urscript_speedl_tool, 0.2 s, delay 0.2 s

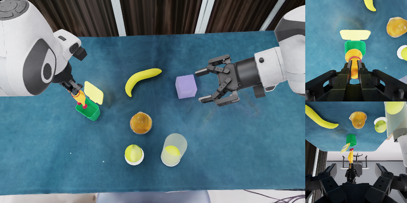R 129 576 296, -87 50 -4, 4 0 -100, 75. L -264 624 313, 0 100 0, 82 0 -57, 10. Camera 857, -2 92 40, 100 2 0

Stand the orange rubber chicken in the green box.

speedl(in_tool([0.000, 0.000, 0.000, 0.00, 0.00, 0.00]), a=5) # right
rq_move(29) # right
speedl(in_tool([0.000, 0.000, 0.000, 0.00, 0.00, 0.00]), a=5) # left
rq_move(254) # left
